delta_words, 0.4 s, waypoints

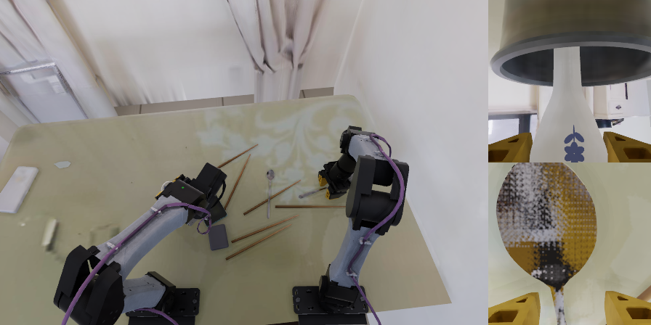R 247 896 424, -24 96 -11, 29 -4 -96, 35. L -231 761 365, -60 60 53, -67 -1 -74, 39. Camera 915, -2 86 51, 100 2 0

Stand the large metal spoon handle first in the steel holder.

R right 2 down 7 away 9 tipaway 2 close 1 L left 2 down 24 near 9 tipnear 2 tipleft 2 close 39
